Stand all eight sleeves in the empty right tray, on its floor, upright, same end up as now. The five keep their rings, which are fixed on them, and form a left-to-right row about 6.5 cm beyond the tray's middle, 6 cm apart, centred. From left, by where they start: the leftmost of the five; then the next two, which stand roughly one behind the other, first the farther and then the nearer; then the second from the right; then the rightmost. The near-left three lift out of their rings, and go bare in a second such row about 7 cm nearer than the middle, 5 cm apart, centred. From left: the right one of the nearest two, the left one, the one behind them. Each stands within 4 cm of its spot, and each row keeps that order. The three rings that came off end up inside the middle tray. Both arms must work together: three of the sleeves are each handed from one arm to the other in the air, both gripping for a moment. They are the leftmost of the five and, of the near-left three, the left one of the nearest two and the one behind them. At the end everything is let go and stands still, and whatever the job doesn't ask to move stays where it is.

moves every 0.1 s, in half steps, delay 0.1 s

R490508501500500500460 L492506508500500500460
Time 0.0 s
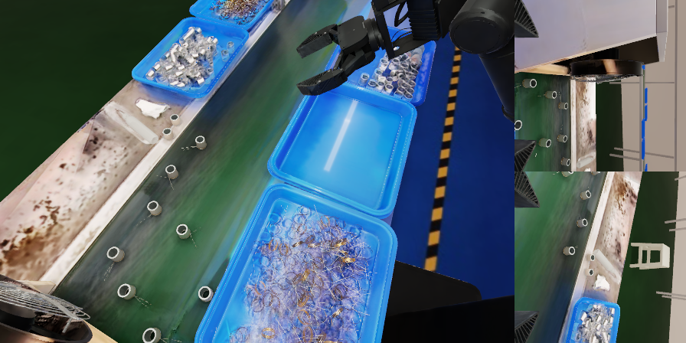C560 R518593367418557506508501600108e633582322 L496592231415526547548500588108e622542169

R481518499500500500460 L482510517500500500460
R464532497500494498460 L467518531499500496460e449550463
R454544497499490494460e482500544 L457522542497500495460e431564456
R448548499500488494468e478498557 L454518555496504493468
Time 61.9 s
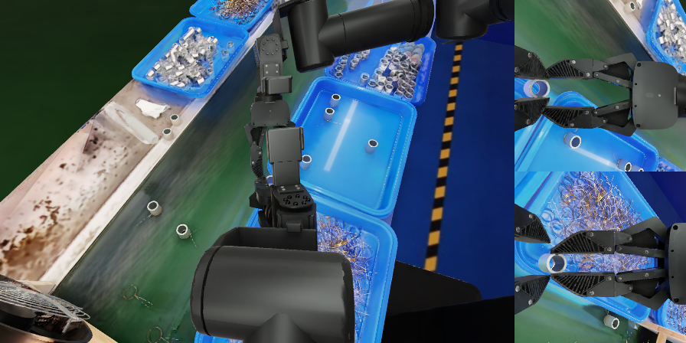C560 R510624320506571430400500492039e591560371 L510619318494571571600500509023e513572194

R501502489
R502502491
R502502493
R501502496500500500476
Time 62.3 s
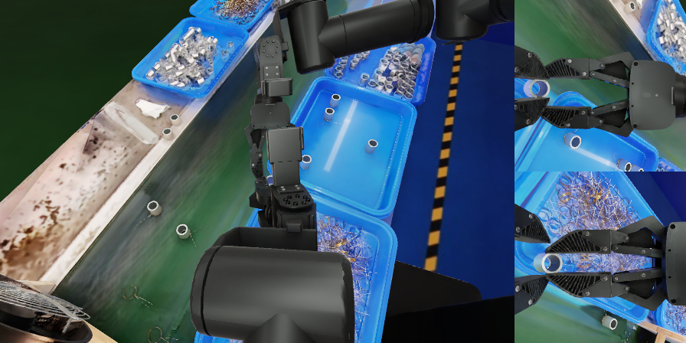C560 R510624319506571430400500492039e591560371 L510619318494571571600500509023e513572194

R501502496500500500476
R501502498500500500481
R501500498500500500492
R501500498500500500492
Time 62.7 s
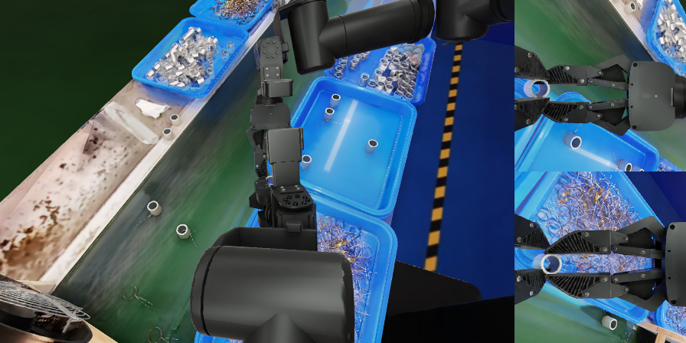C560 R510625319506571430400500492024e591560371 L510620318493571570600500509023e513572194

R500500498500500500492
hold
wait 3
L500498500500502500517
L500498500500502500517
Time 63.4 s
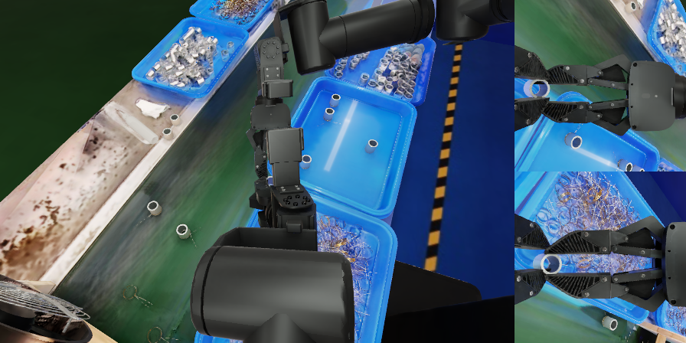C560 R510625319506571430400501492024e591560371 L510620318494571570600500509024e513572194

L498500499500500500514
L498502499500500500505
L499504496
L499504496
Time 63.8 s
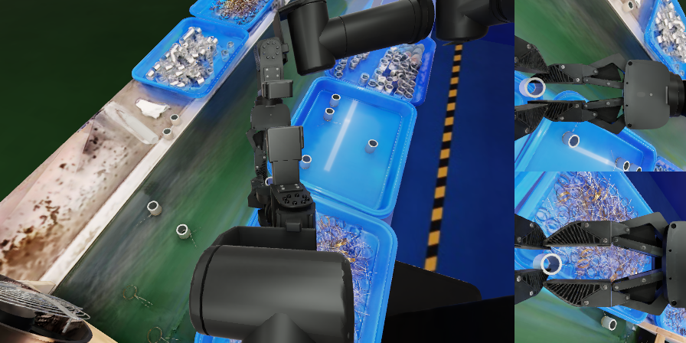C560 R510625318506571430400500492024e591560371 L510619319494570571600500509039e513572194

hold
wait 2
L499492490
L501482481
R500500515 L481482466
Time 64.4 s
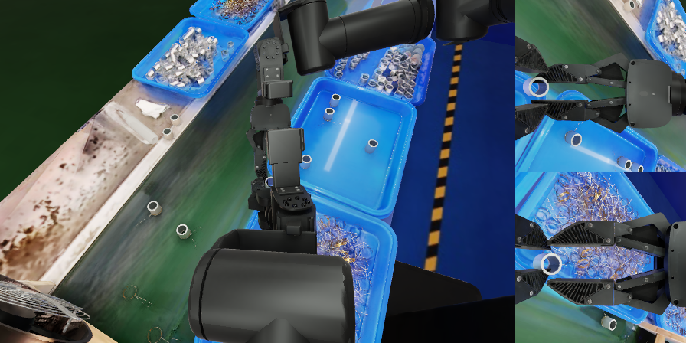C560 R510625318506571430400500492024e591560371 L510618317495570571600499508039e513571193

R499500529 L465486453
R516498545 L448498449500488502500
R532498554 L442502457502480501500
R551502553500504500490 L446514458502472500500
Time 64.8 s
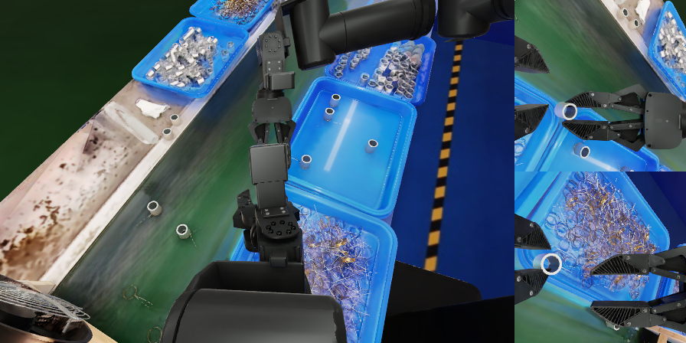C560 R512624324506571430400500491024e593558372 L503617309491570571599500513039e513569185

R559502545500508500490 L442516459502464500500
R566502541500510500490 L446518460502462500500
R567500536500510498490 L444520461502462500500
R569502536501510498490 L446522458502462500500e548528486
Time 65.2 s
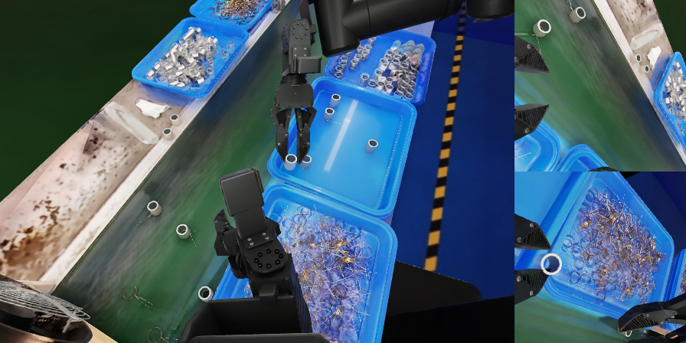C560 R523624333501570429400499498024e604551377 L490619301473569567593501537039e519571179

R569502534501510498490 L446520458502462500500e549528491
R571502533500510498490 L447520462504462499500
R571504533500512498490 L445520463504460499500
R573504535501512498490 L446520460502460500500
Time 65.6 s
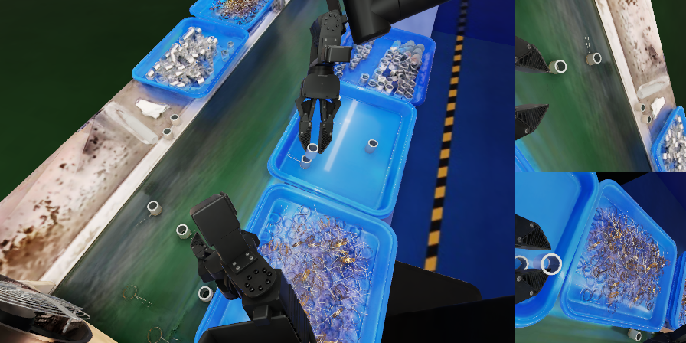C560 R535624340495570429400499506024e614539381 L478623292454567558579501561039e527576177

R575502534501510498490 L447520462502462500500
R575504534501510496490 L447520462502462500500
R574506532501510496490 L444522461502462501500
R575506534501510496490 L447524462502462501500
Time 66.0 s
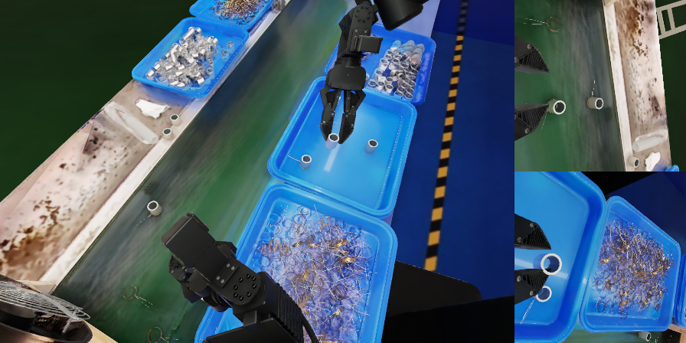C560 R548624347488571430401498515024e618525384 L466627284439566544559501581039e533580179

R575506534499512496490 L446526460502460500500
R575508534499512496490 L449526462502460501500
R575508536501510496490 L447528462502462501500
R573510535501512496490 L454534466500468500500
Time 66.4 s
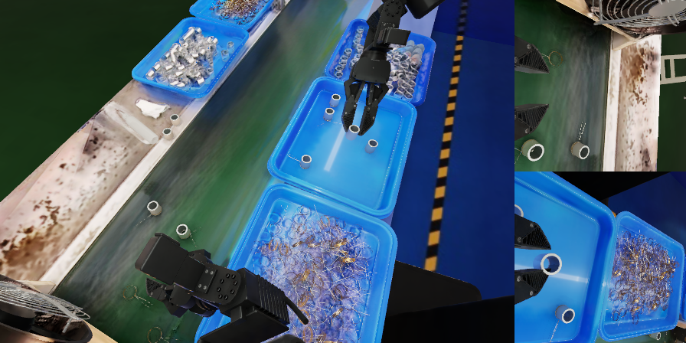C560 R561625354483570431403499523024e618515385 L455631276428564526534500594039e538584184

R571514535499512496490 L454532466500474500500e516514537
R569524534499510496490 L464526474500484500500e510508524
R563530535500512498490 L472522478502490500500
R555536527500510498490 L480516485
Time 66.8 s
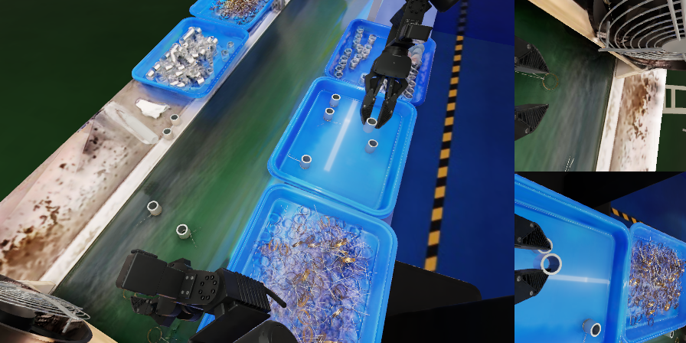C560 R574628362478571433405499531024e619515385 L447637270425564515520500598039e540586190

R545538522500506498490 L485508491
R525526510 L491502496
R518524506 L493498498
R514524505 L495498497
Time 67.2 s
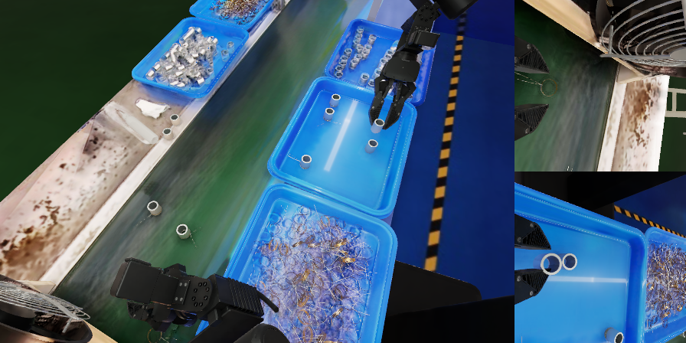C560 R581634366476571434406500534024e621522384 L445639268425564514519500598039e540586190

R509524504 L496498499
R503514503 L496498499
R499512502 L496498499
R498512500 L498498499
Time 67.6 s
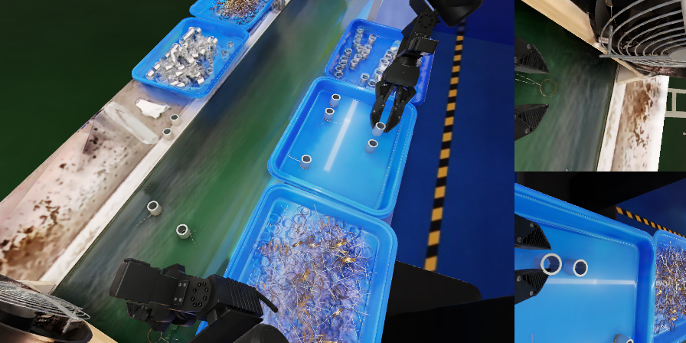C560 R583638367476571434406500534024e623527382 L445639268425564514518500598039e540586190

R498512499
R498512499
R498508499
R497508497
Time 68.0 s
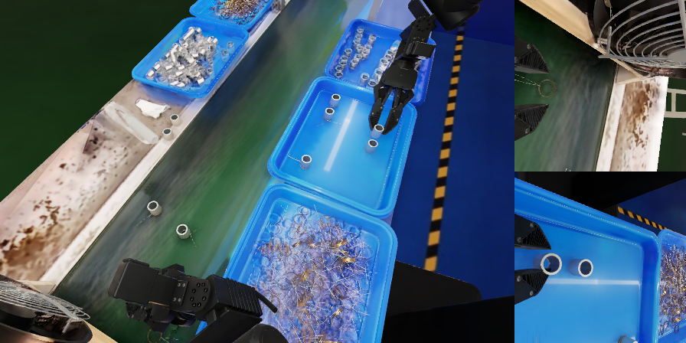C560 R583640367476571434406500534024e623530382 L444639268425564514518500598039e540586190

R498508499 Le491496496
R498506499500500500517 Le491496496
R498502499500500500517
R500500498500500500514
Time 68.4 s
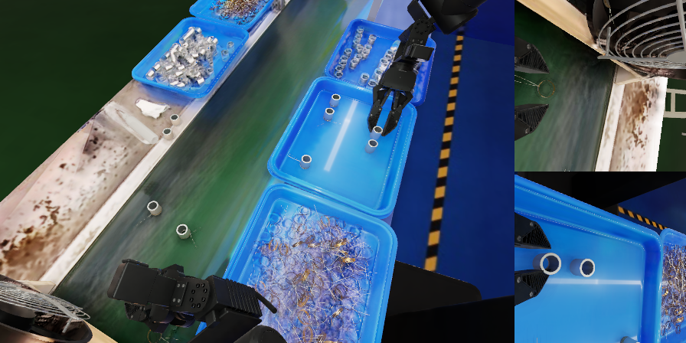C560 R583642367476571434406500534030e623532381 L444639268424564514518500598039e539585189

R500500498500500500506
hold
hold
hold
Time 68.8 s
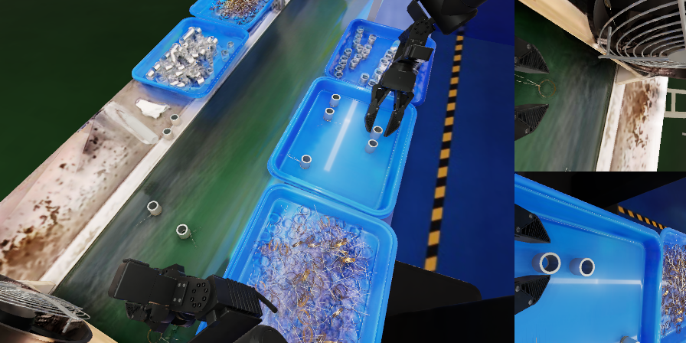C560 R583642367476571434406500535039e623531381 L444639268425564514518500598039e539585190

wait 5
R500486500 L492506502
R500472500 L485514504
R498452499 L475522506
R494438493 L470526510
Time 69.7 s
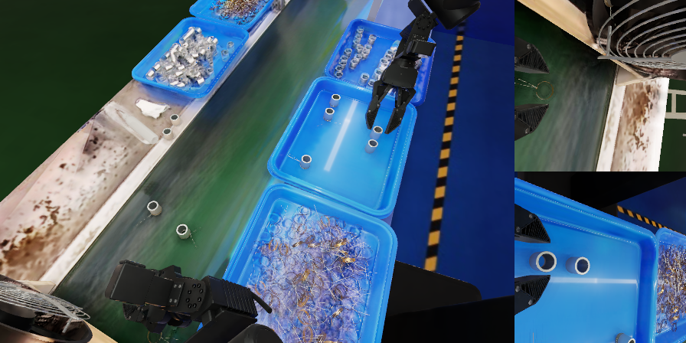C560 R582637367475571434406500535039e622526382 L442641268424564514518500598039e538585191

R480440487500502500500 L471522507
R470448479500504498500 L477518508
R457466468498506499500 L486512508
R445480464498510500500 L491508506
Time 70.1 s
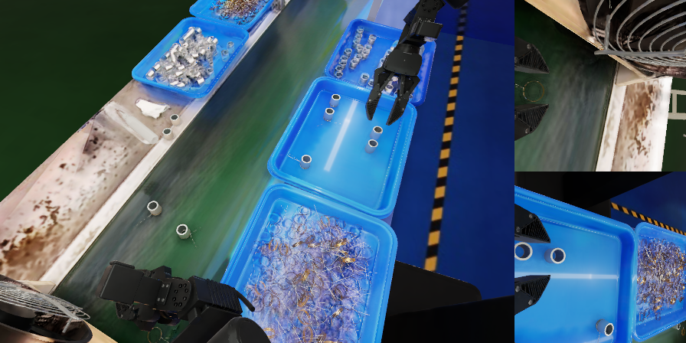C560 R577627364474571435407500537039e619513385 L437645269424564514518500598039e535585194

R438488460497512503500 L496502507
R435490463499512502500 L500500506
R435494463499514502500 L501498506500500500481
R433494464497514503500 L501498504500500500481
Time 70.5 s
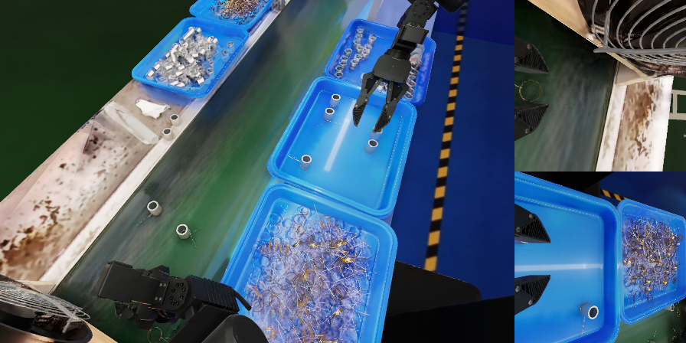C560 R565625357468571437411500545039e617508385 L436646269424564514518500598037e534585195

R434498461497514503500 L501500504500500500485e488494495
R432498462497514503500 L501500504500500500493e488494495
R434496459497514503500 L500500498498500500493
R432496460497514503500 L500500498500500500493
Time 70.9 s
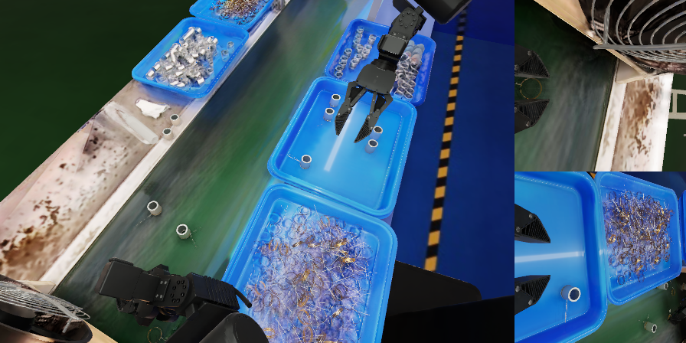C560 R553626350461570440416500554039e617508385 L436646270424564514518500598027e533584194

R431496458497514503500 L504488499
R432496460497514503500 L506476499
R432494460497514503500 L523462494
R432494460497514505500 L541456491
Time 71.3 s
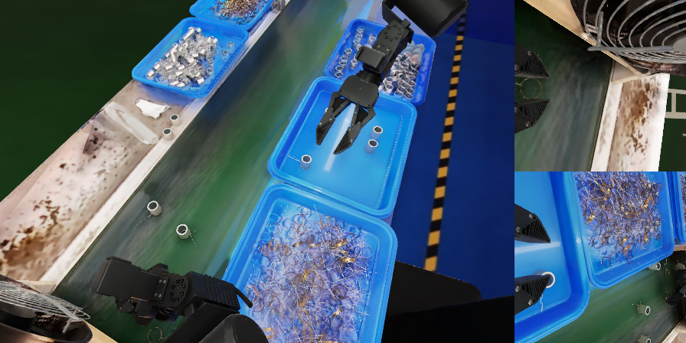C560 R540626343455569444422501563039e617512385 L437642270424564514518500598027e534584193

R432494460497514505500 L556458492
R432496460497514503500 L559462489
R430494460497514503500 L561466488500504500490
R429492458497516505500 L563468488500508500490
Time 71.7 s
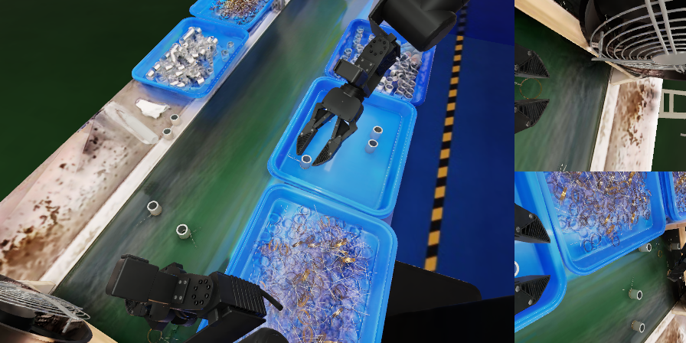C560 R528627336449568448429500571039e618520384 L447633268424564514518500598027e538584186

R429492458497516505500 L567476487500508498490
R431492458497514503500 L568480485500506498490
R430492460497514505500 L573486485500508498490
R428490461497514505500e499590471 L574492483500508498490
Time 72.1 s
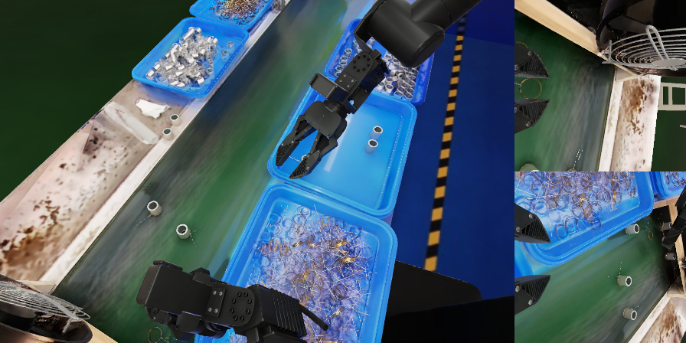C560 R515628329443568454438500578039e619533382 L459627265425563518523500597027e544583178

R429492458497514503500e493592467 L576498483500508498490
R429490458495516505500 L578502484500508498490e546488461
R432492460495514505500 L578508484500506498490e548488463
R435496457497514503500 L578512482501506496490
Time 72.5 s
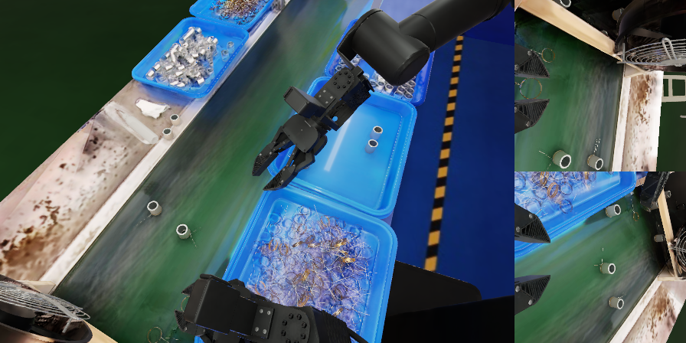C560 R502627322437566460446500584039e616550376 L473625262425563521528501596027e551580169

R434498459497514503500 L576516483501508496490
R433496455497512503500 L577520484500508498490
R434500459499510502500 L569530486500506498490
R433502457497508503500 L563538490501506496490
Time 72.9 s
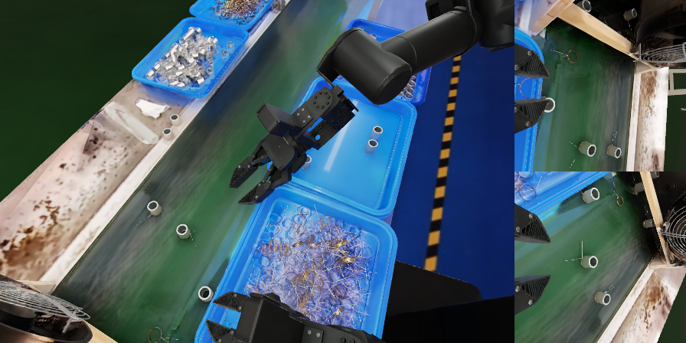C560 R490628314432565466455499589039e608563368 L486627258426563525532500595027e558577162

R434508461 L549542489499504496490
R439514464 L537542491
R459508477e467528467 L524528496
R470512481e476524471 L518520497
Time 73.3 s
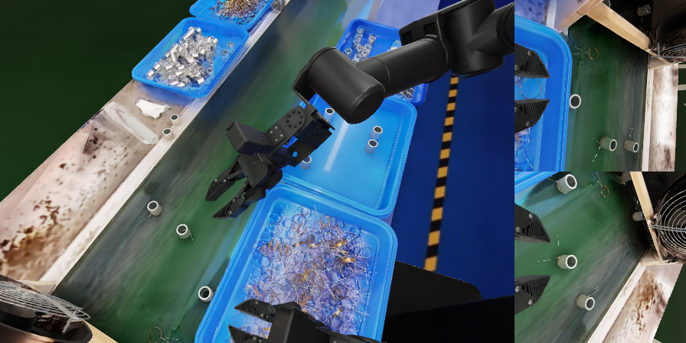C560 R478630308431565468457500590039e598571361 L494634257427563526534501594027e562575160

R469516483 L515516500
R470516481 L516518500
R480508485 L513514501
R485508489 L510512499
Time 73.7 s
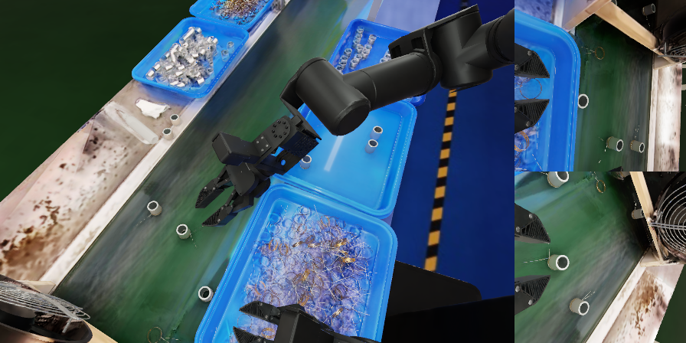C560 R473633305431565468458500591039e594575357 L495636256427563526534501594027e563575160

R487510491 L510508499
R487510489 L511508501
R489508488 L511508501
R489506490 L509508502
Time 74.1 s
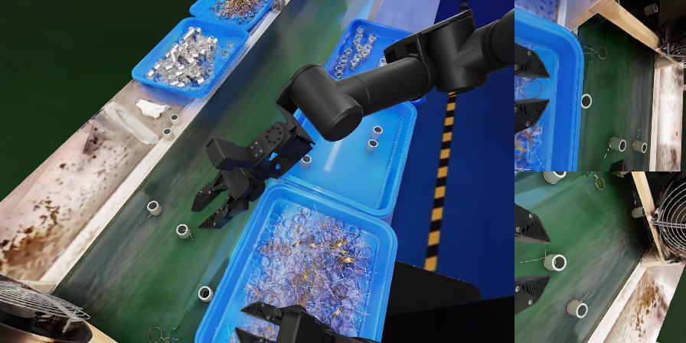C560 R470635305431565468458500591039e592576355 L496637256427563526534501594027e564575160

R489508490 L508506500
R489508490 L506504500
R491506490 L506504500
R494502493 L506504500
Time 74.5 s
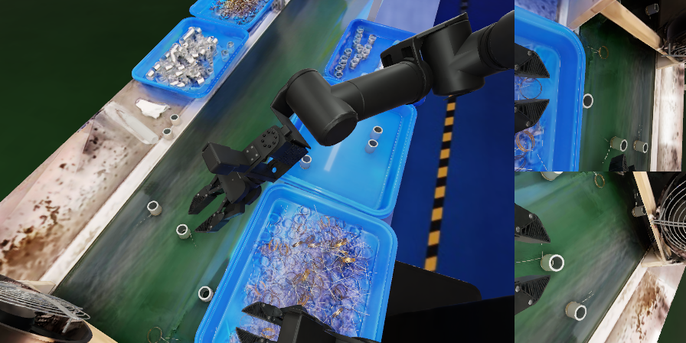C560 R469637304431565468458500591039e590576354 L496638256427563526534501594027e564575160

R497500495 L506504500
R499498494 L504504501
R499498494
R499498494
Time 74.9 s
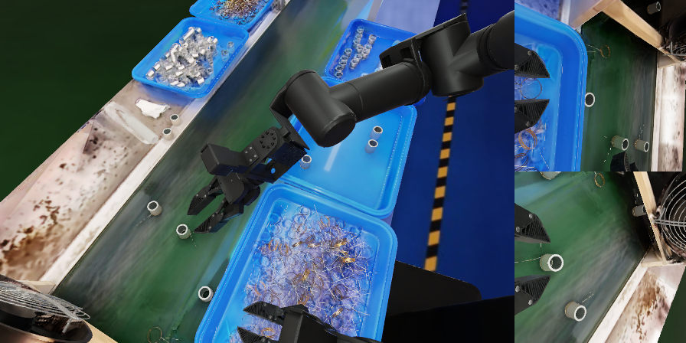C560 R468637304431564468458500591039e590577353 L497638256428564526534500594027e564575160

R499498494
R499498496
hold
hold
